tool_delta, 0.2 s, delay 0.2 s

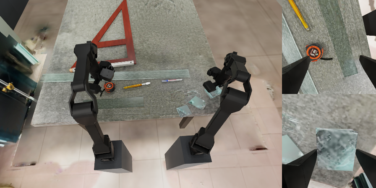R 425 797 470, 0 100 0, 91 0 42, 65. L -216 688 438, 13 99 -4, -27 -1 -96, 86. Camera 848, -2 88 48, 100 2 0

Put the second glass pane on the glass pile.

R500500508500500499488 L500500500500500500501
